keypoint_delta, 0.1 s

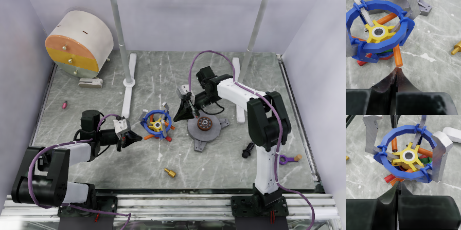R 44 849 485, -87 35 -34, -36 1 93, 0. L -99 878 413, 93 24 27, 28 0 -96, 0. Camera 954, 3 86 51, 100 -4 0

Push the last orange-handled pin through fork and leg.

R500500500 L501501499500500498500500498
